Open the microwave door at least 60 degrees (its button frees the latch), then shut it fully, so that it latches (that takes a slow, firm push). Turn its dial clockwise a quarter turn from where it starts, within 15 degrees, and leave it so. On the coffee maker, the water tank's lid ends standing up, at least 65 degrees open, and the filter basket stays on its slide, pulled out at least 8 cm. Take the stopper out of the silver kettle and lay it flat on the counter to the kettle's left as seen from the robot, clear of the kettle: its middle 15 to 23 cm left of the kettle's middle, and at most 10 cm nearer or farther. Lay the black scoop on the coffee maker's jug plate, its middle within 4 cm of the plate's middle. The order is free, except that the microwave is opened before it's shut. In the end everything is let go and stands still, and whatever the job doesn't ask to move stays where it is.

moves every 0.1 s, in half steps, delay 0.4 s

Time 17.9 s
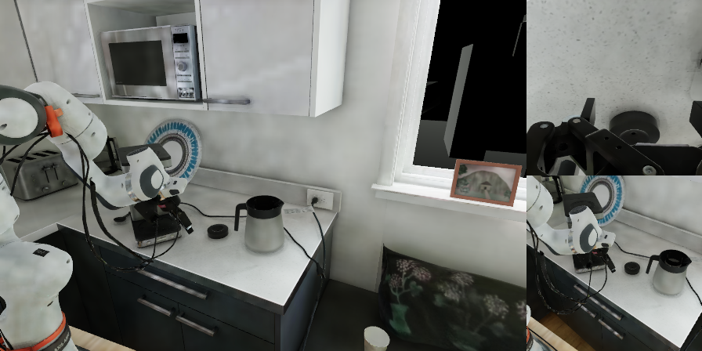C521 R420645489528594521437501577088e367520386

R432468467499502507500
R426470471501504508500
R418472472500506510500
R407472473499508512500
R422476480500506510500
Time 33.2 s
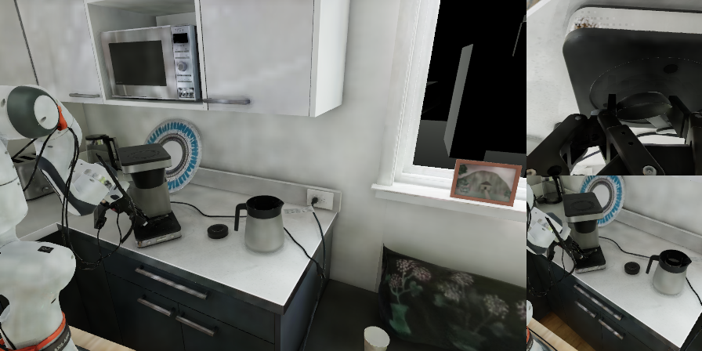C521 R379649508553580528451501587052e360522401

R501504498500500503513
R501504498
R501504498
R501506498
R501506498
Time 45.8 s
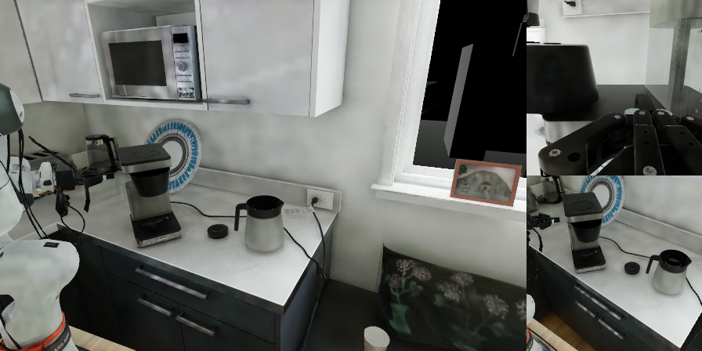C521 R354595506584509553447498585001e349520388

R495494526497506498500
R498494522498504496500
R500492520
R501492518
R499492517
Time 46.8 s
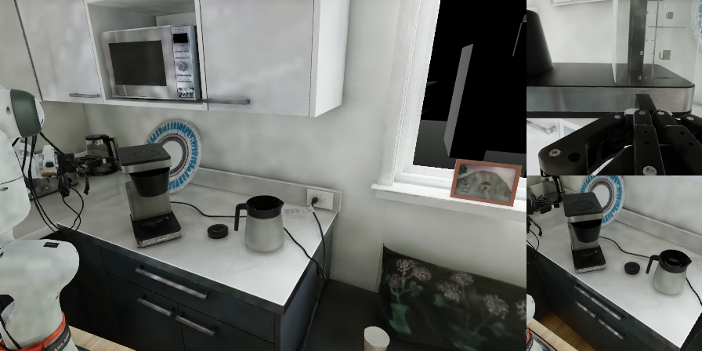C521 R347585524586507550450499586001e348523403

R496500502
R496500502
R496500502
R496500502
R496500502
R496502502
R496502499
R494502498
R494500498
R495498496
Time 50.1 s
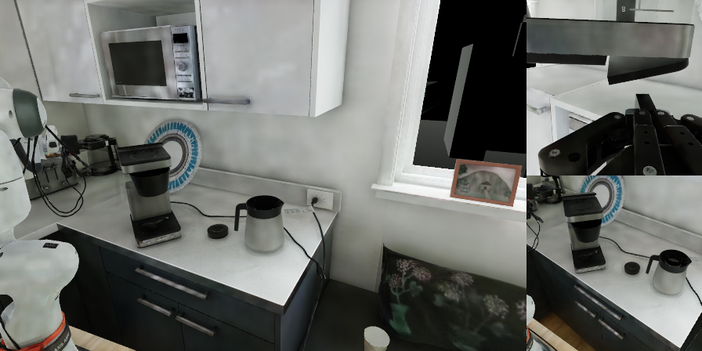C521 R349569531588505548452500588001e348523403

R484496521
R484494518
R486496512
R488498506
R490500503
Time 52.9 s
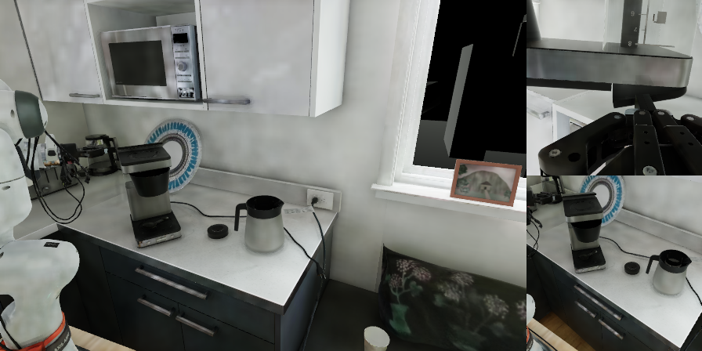C521 R348576529588505548452503588001e348524405

R499450530504498505500
R491450541
R491464541
R489484537
R490498533
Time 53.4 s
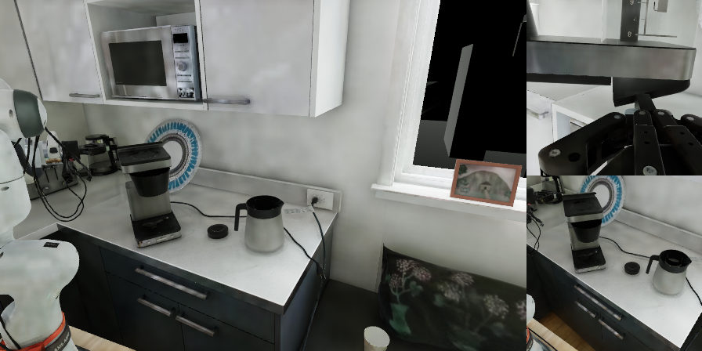C521 R349574530588505548452502588001e348523404

R491502528
R490502525
R490498523
R489498517
R491498511
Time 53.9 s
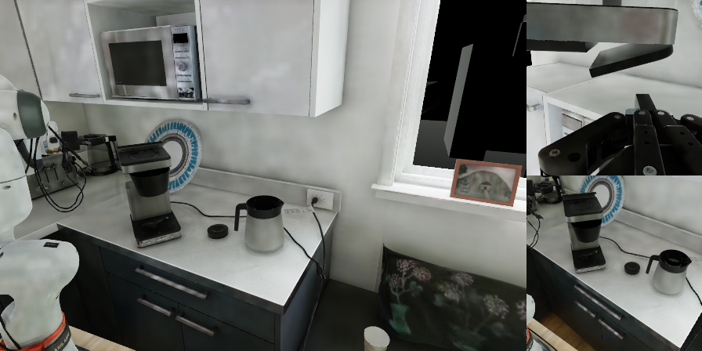C521 R347566536587506549451500587001e348524406

R494500505
R496500502
hold
hold
hold
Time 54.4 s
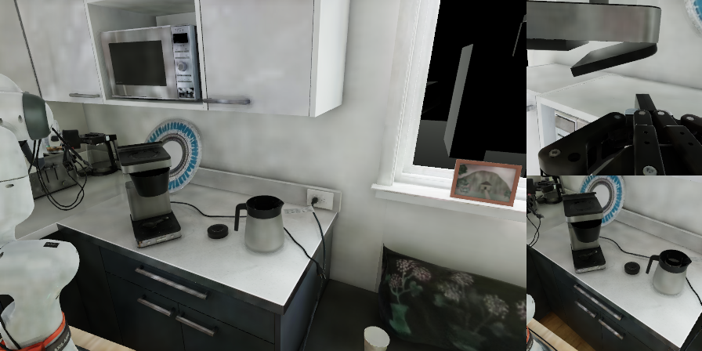C521 R346566539587506549451500587001e348525409

R494508478493500512500
R492514455487500523500
R494526439481500534500
R498528430479498540500
R510532435479496540500
R520538442483496535500
R528540451485498529500
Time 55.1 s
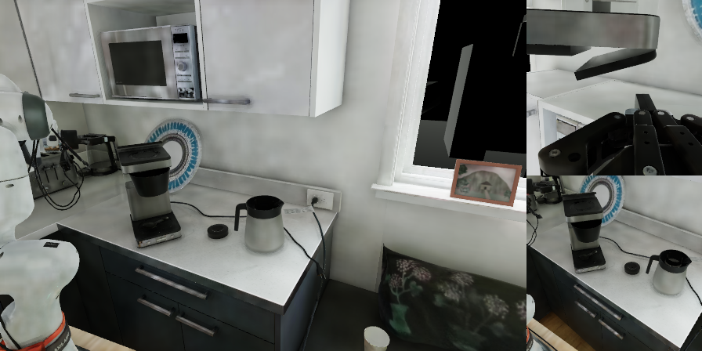C521 R344568537587512548452501588001e348525408

R527534462491498521500
R523532467492498519500
R521530470494498518500
R519528469492498517500
R521526470492498517500
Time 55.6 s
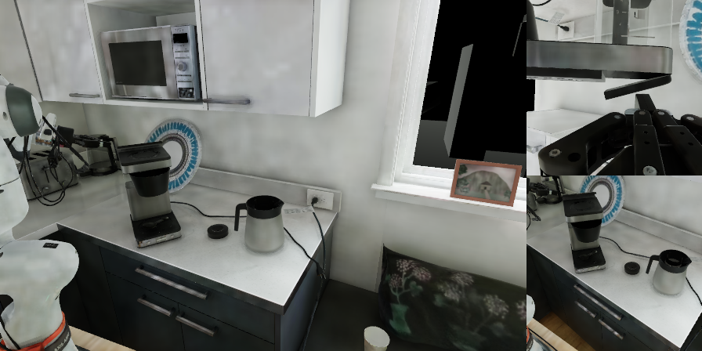C521 R344573529582535545452501588001e349522399

R519524469495500516500
R519524469495500516500
R518522471495500516500
R517518475497498513500
R514512478500498510500
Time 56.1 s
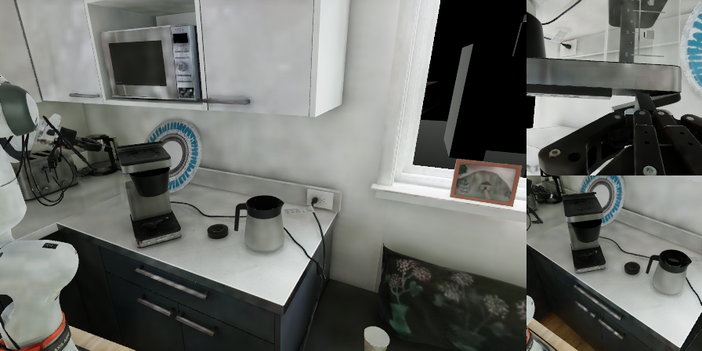C521 R345577527579543543451502587001e350521396

R513510480499500507500
R513510480499500507500
R512510481499500507500
R512510481499500507500
R512508481499500507500
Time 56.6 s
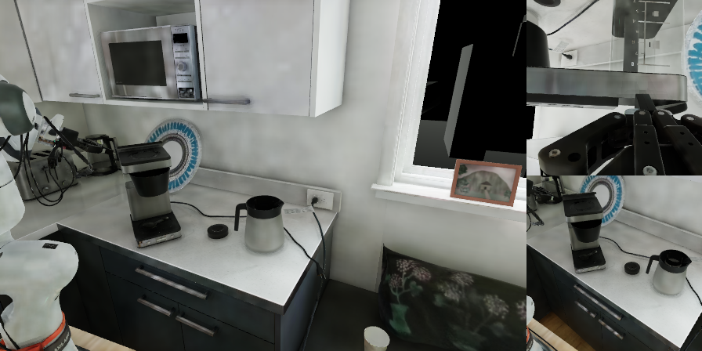C521 R346579526577547542451502587001e350521394

R512508481499500507500
R512504484
R510504487
R509506489
R507504491
R505504491
R503504492
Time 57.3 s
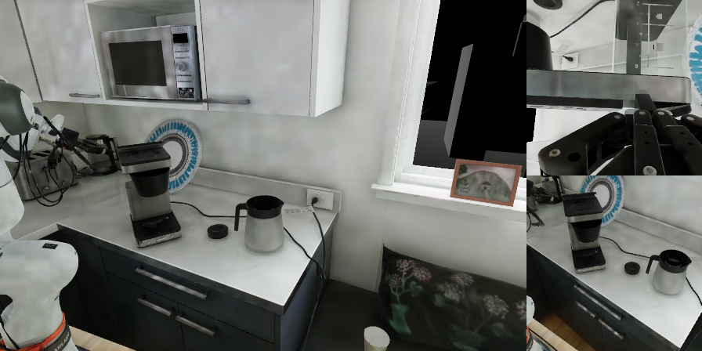C521 R347579524576549542451501587001e351520393

R505502494
R504502495
R502502497
R502502497
R502502497
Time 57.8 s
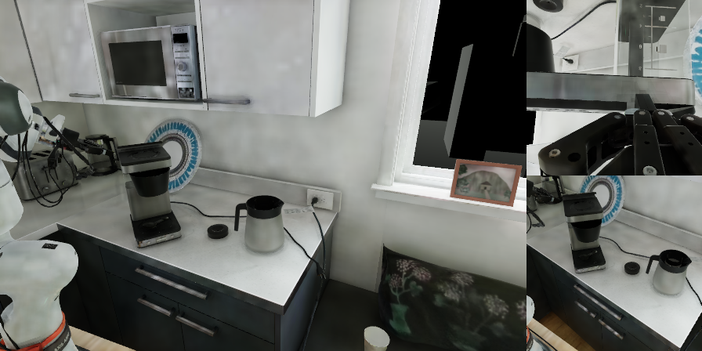C521 R347579524576550542451501587001e351520391

R502502497
R502502497
R502502497
hold
hold
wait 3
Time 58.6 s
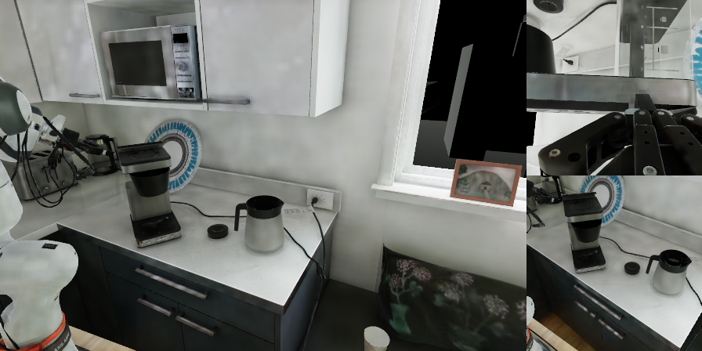C521 R348580523576550542451501587001e351520391

hold
R509500507
R519498512
R523494516
R526490518
R521482519
R515474519
R506462525505500491500
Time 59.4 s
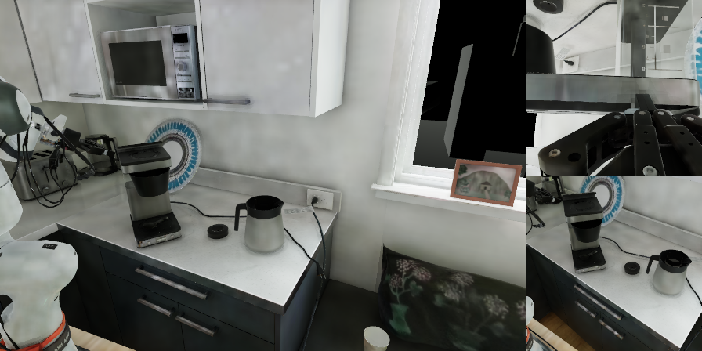C521 R349580523575550542451500587001e351520390

R501454531508500486500
R494450541514500473500
R488448549518502464500
R482458552523502460500
R477470553524504463500
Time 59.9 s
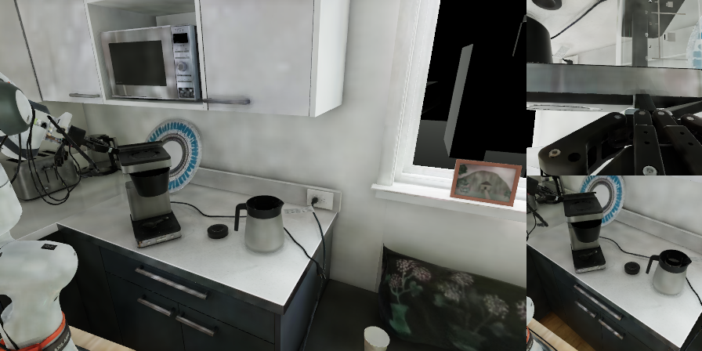C521 R352578526575550543451500587001e351520391

R476478550523504470500
R478482541520504478500
R479482540519504482500
R479482537519502482500
R477482536519502479500
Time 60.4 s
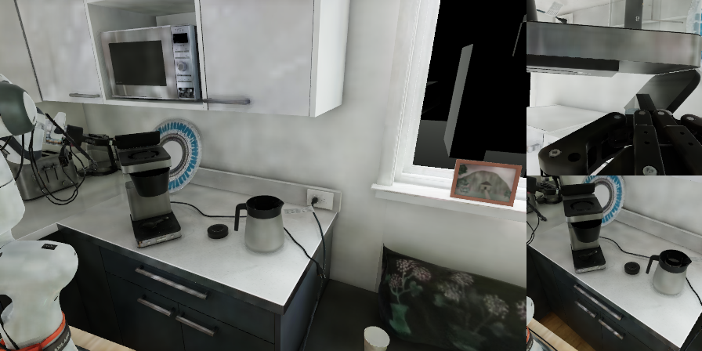C521 R352570531583530548449503586001e351521395

R476484537519502479500
R476486534519502482500
R477488530517502488500
R478490526513502493500
R478488521511502496500
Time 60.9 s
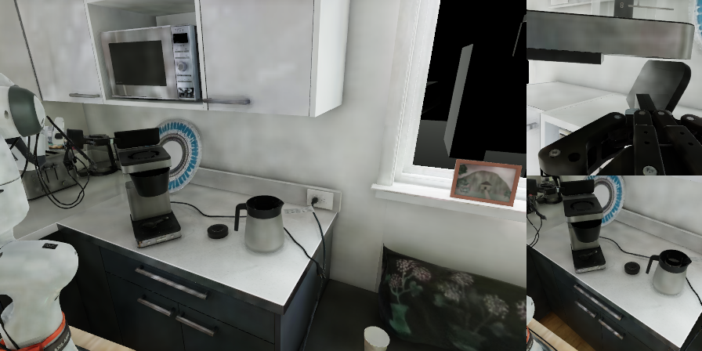C521 R352569534586516549450504587001e350522401

R479488517510502497500
R479488517510500497500
R481490515510500497500
R481490515510500497500
R481490515510500497500
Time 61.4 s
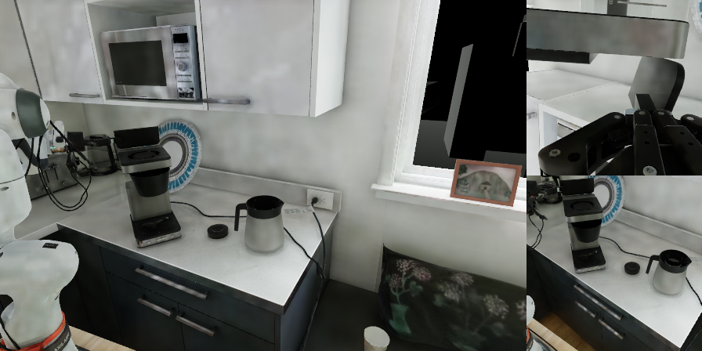C521 R351569536587510549451504587001e349523405

R458492495510500497500
R438496475510500497500
R435498467508500499500
R451520452507500501500
R477544439505498504500
R494556432
R512560426502496504500
R520560425501494506500
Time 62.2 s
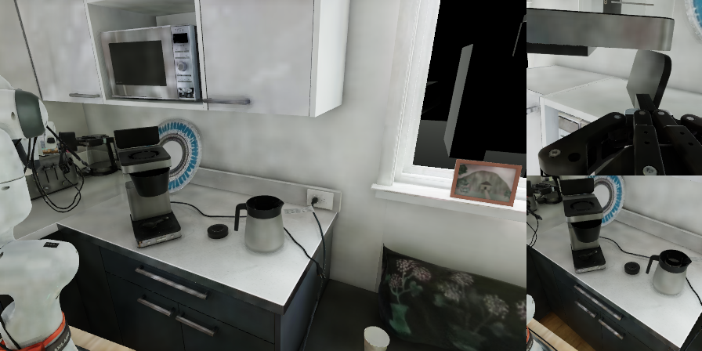C521 R344568534586508550450502586001e348523404

R526564424501492506500
R525546438502492507500
R529548439502492507500
R532554439502492507500
R536562431501492508500
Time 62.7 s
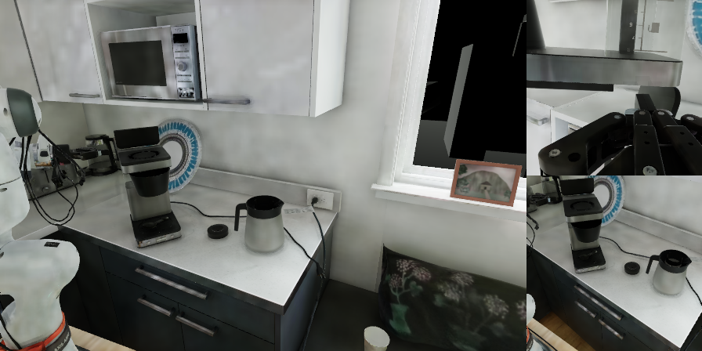C521 R343579524585510551448503585001e348522400

R530550442502494507500
R534550443502494507500
R537552443501492508500
R542562439501492508500
R535546449502494507500
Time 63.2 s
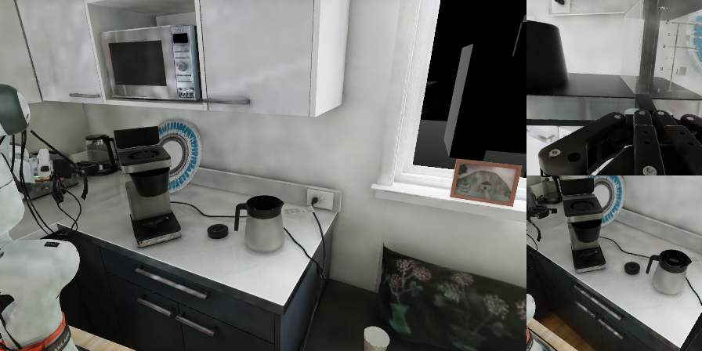C521 R347590514583513555444503583001e349520391

R548540461502494507500
R561536474502494507500
R581526494504494505500
R591518510505494504500
R588510520506496502500
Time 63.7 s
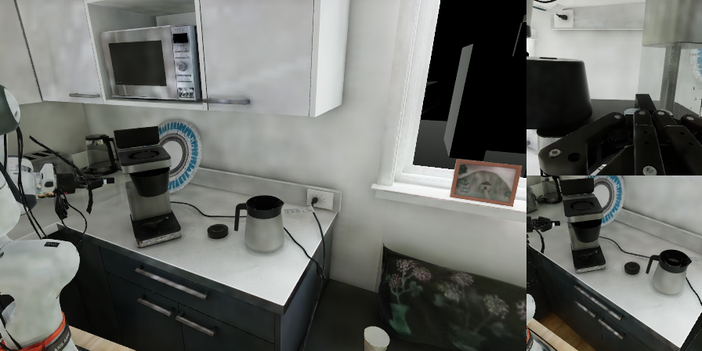C521 R353601505580516557441503581001e350519384

R578506523506496502500
R561502522504496501500
R548500520504496501500
R537498511504496501500
R533498503504496501500
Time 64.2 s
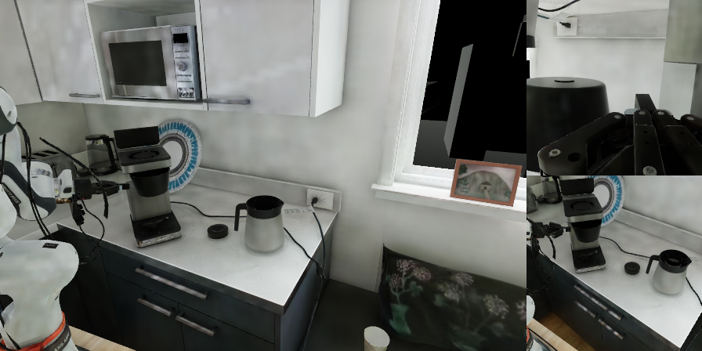C521 R367606505579518558441502580001e352519380

R527498488504496501500
R523498477506496502500
R519496469506494502500
R517492468506494502500
R516492469504494501500
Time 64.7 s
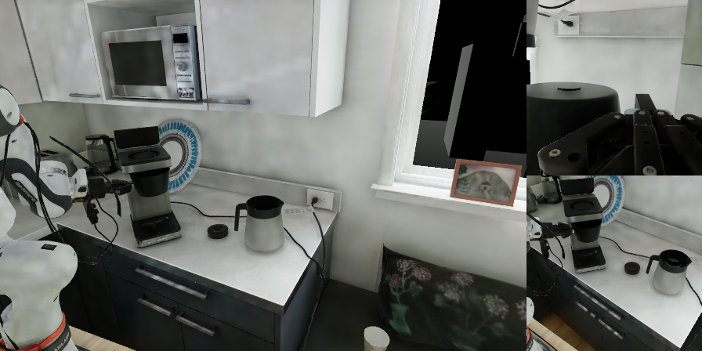C521 R377606507580518558441502581001e353519381

R513490477504496501500
R514492478
R515492481
R516492479
R516492479
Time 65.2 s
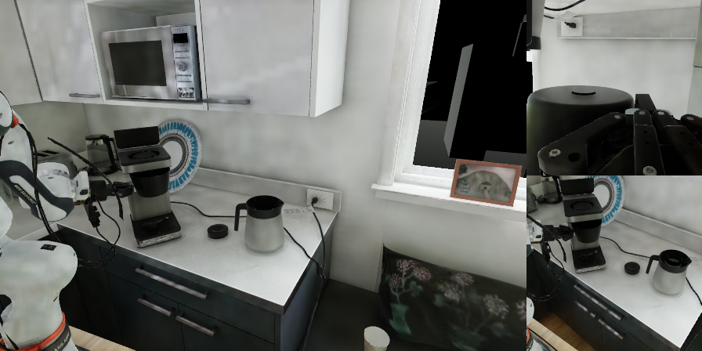C521 R380607503579518558440502580001e353519376

R516492479
R514492485
R510492490
R509492495
R508494496
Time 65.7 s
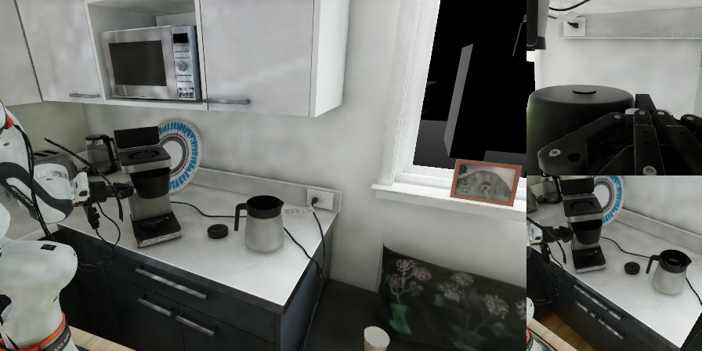C521 R382607500579518558440502580001e354519372

R507494498
R507494498
R507494498
R507494498
R507494498
R507494498
R507494498
R506496499
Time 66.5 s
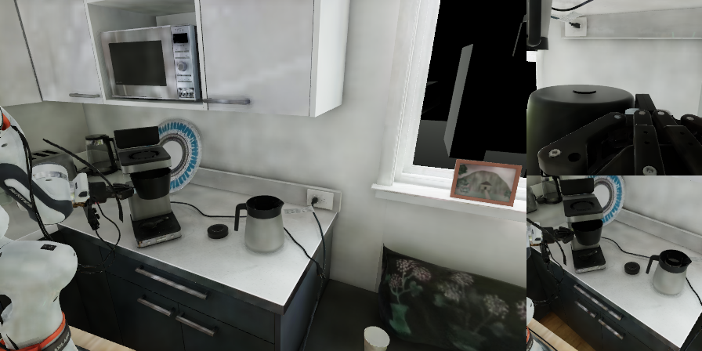C521 R382607499579518559440502580001e354519370

R506496499
R506498499
R506498499
R476496499
R445496495
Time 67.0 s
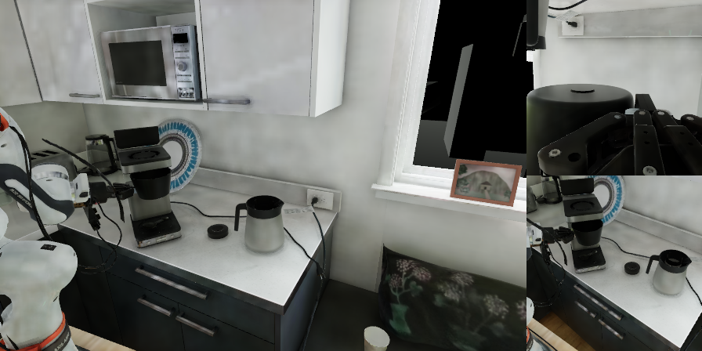C521 R383606499578518560439501579001e354520369

R419490483
R401484471
R396476465
R422478473
R422450470498500496500
R419424467496500495500
R435386480498498493540
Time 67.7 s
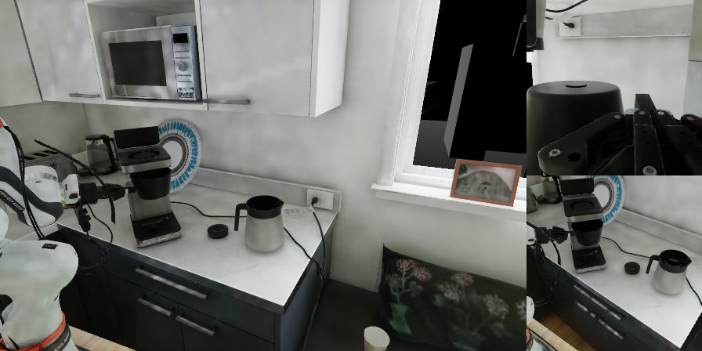C521 R374606496577517561438498579001e353520367

R455356493499494492540
R482342506500494490540
R499340512499494492540
R507346521496490492539
R511346529496488489530
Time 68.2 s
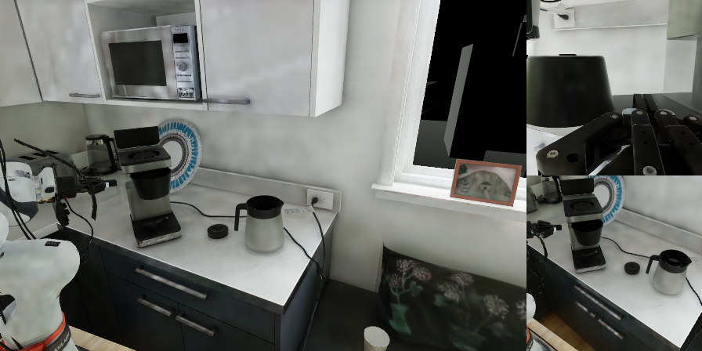C521 R362597492576516563437497578005e354521360

R523350536491484483521
R534354541489484479511
R550362546482482474500
R562368551479482468500
R574376555474480462500
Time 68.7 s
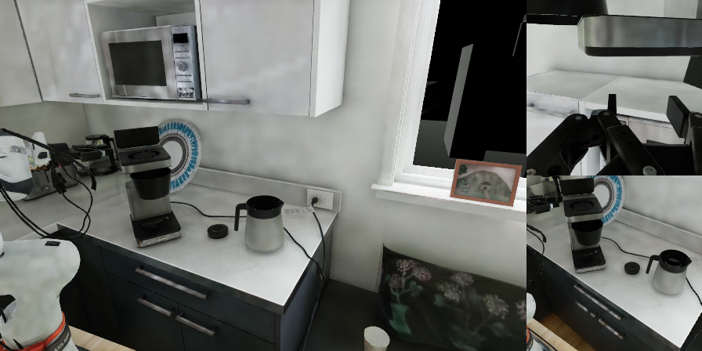C521 R363564495574508567433499574056e358527344

R581382558472480458500
R588388563470480457500
R591390566469480455500
R590390570469480455500
R591388576468478453500
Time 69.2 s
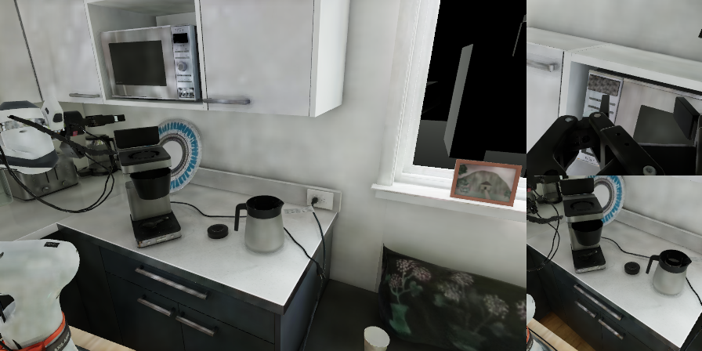C521 R376539501566502575426516565063e362530338

R592388584468478453500
R594390588470478451500
R589398600472480455500
R585408612475482458500
R560436612481488470500
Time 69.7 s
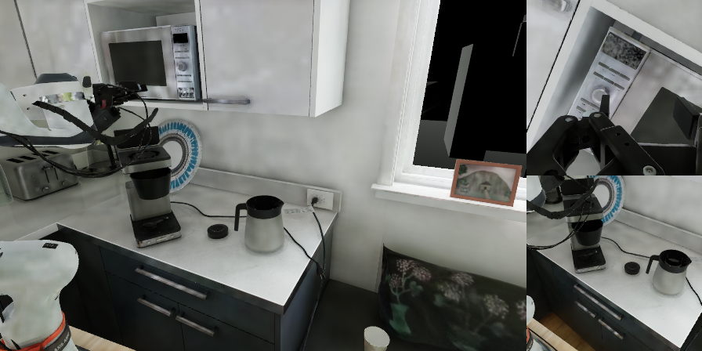C521 R395518507555499583426545550063e365529340

R533462607488494480500
R508482597491496488500
R497490586493496492500
R494490573495496496500
R497490563
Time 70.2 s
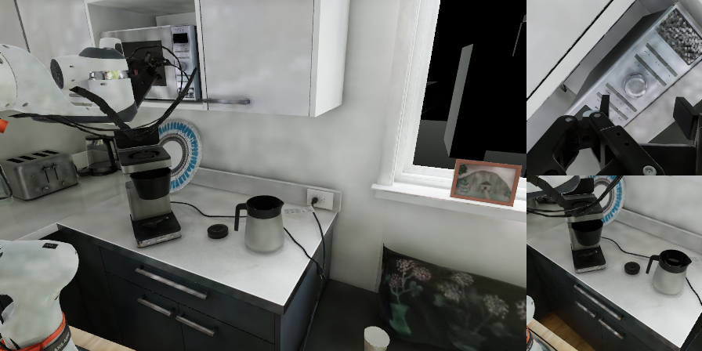C521 R414502515546499589434567535063e369524352

R496490560
R495492559
R493494558
R491494554
R488494549
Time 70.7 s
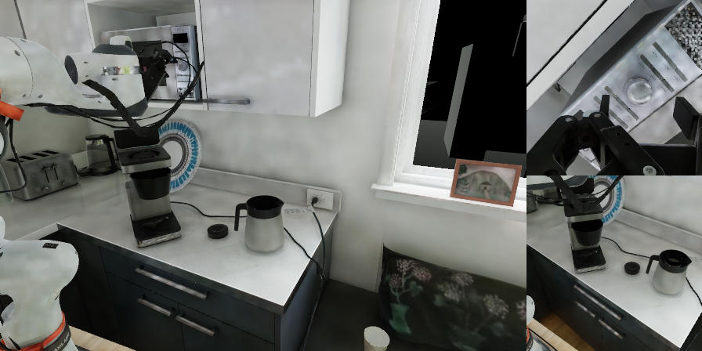C521 R417501523546500589436569533063e369522360

R486496545
R485496542
R484496541
R484496541
R484496541
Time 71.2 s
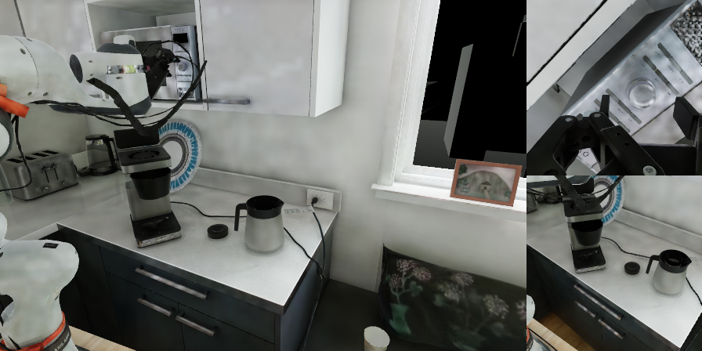C521 R418501525545500589436570533063e370521363

R484496541
R485498542
R489498537
R491498531
R492498527
R492498524
R492498524
R492498524
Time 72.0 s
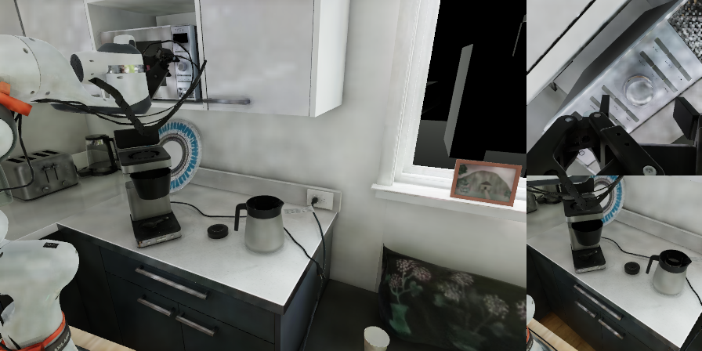C521 R417501527545500589436570532063e370521365

R492498524
R492498524
R492500524
R493500522
R496500518
R499498512
R499498507
R499498504
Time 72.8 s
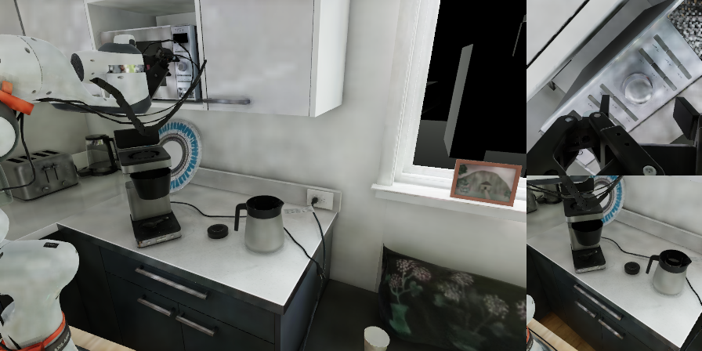C521 R417501528545500590436570532063e370521366

R499500504
R499500504
R498500506
R498500506
R505502519
R511502529
R513504535
R513502538
R510500536
R510498533
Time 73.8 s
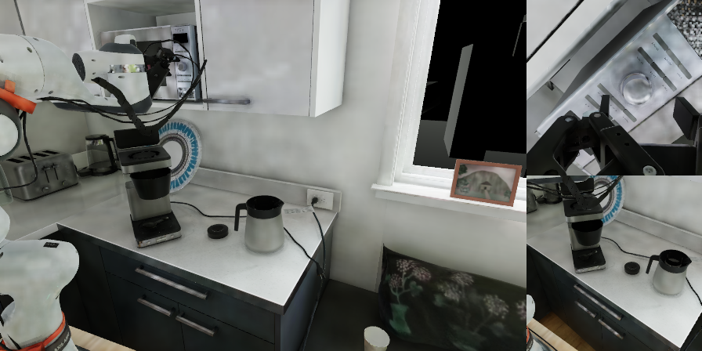C521 R417501530545500589436570532063e370520368

R508498529
R506498528
R506498528
R506498525
R504498521
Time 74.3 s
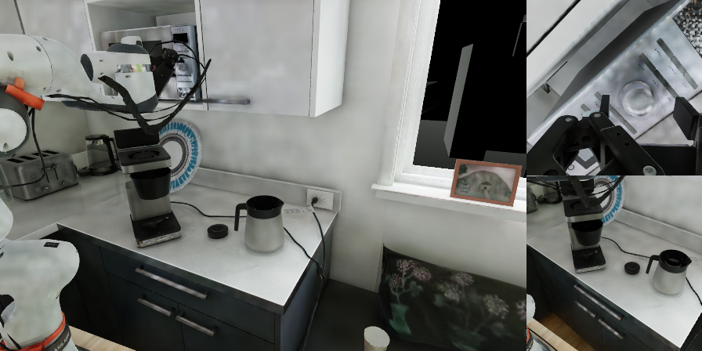C521 R419501534545501589437572531063e370520373

R502498514
R501500511503500502460
R499500507502500504460
R499500507502500504460
R499500507502500504460
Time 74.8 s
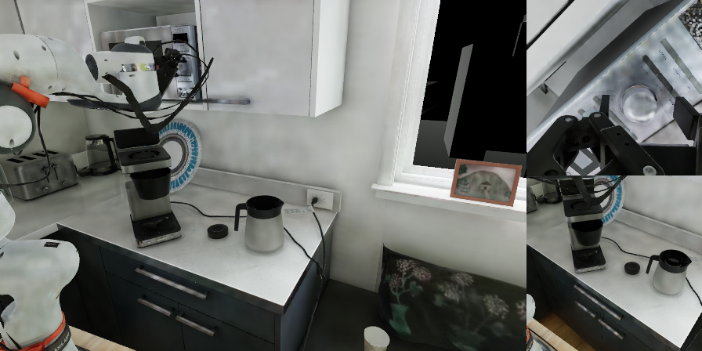C521 R421501537545501589438572530063e370520376

R499500507503500502462
R497502508502500504466
R497502508502500504466
R497502508502500504466
R497502508
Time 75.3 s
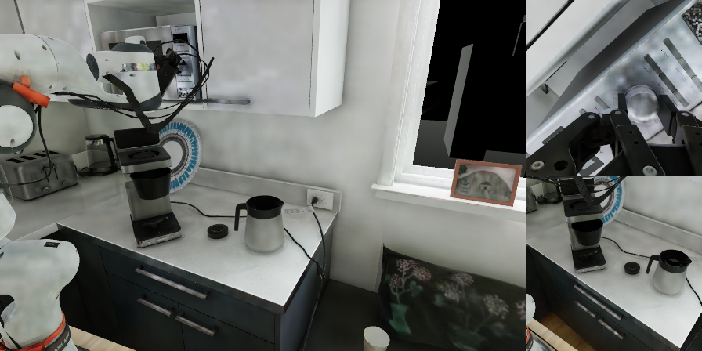C521 R421501538545500589438572531035e370519377

R497502508
R497502508
R497502508
R497502508
R497502508
R497502508
R497502508
R497502508
R497502508
R497502508
R497502508
R497502508517500531490
R497502508529500558490
R497502508544500587490
R498502509555500606490
R498502509560502618490
R499502507563502625490
R499502507564502626490
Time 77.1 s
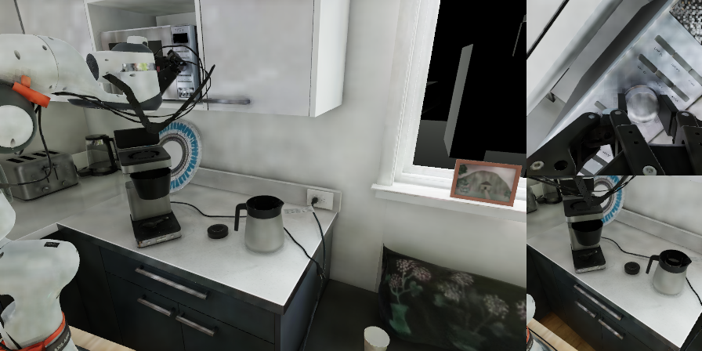C521 R421501538545500590427558536035e370520377

R499502507564502626490
R499502507558504614490
R499502507551504600490
R499502507534504567490
R501502506519504538490
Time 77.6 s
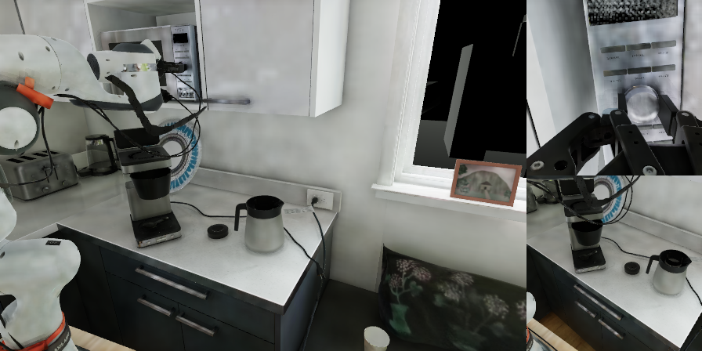C521 R421501538544501590412477543035e372520377

R501502506509504517528
R501502506505504509528
R501502506504504505528
R504502505502506504519
R506500502503506502510
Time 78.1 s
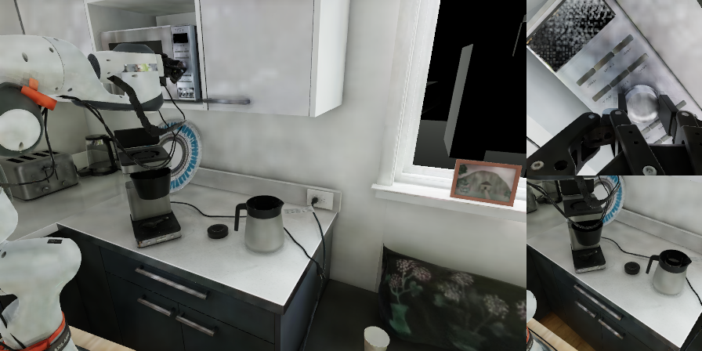C521 R421501538543500590435431531035e373520376

R506500502503506502500
R506500502503504502500
R506500502
R506500502
R504498501
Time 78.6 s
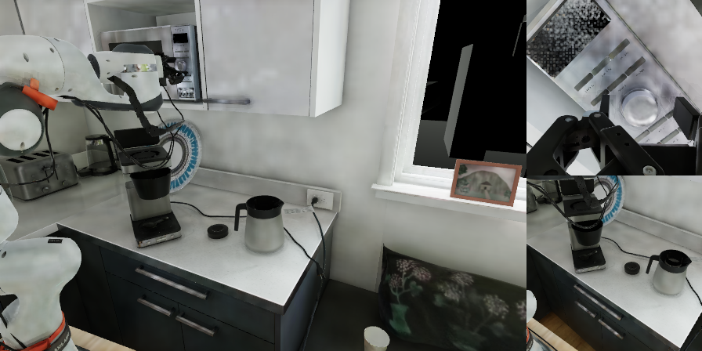C521 R420501538543501590437429531063e373520376

R504498501
R504498501
R504498501
R504498501
R504498501
R504498501
R504498501
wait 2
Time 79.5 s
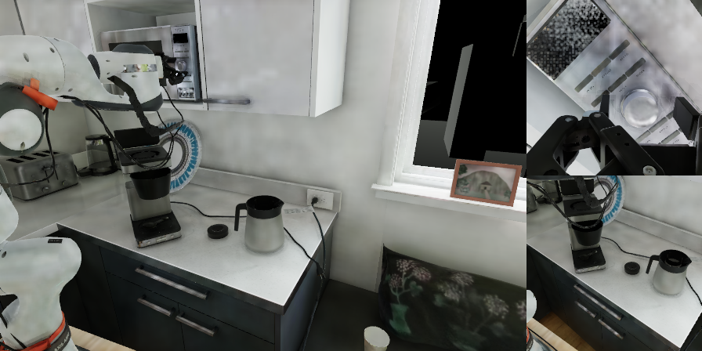C521 R420501539543501590438428530063e373520376

hold
hold
R485506473491498495500
R469510448481494488500
R469512448483494489500
